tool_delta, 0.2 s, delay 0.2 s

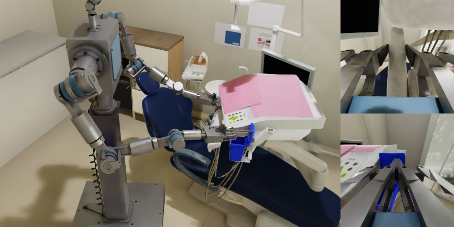R 369 1002 1298, 98 10 17, 17 0 -98, 0. L 391 1176 1798, 96 18 -23, -23 0 -97, 41. Base. Camera 2172, 0 56 83, 100 0 0

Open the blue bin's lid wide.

R501500502500500500500 L499497499499500502459 B500500500
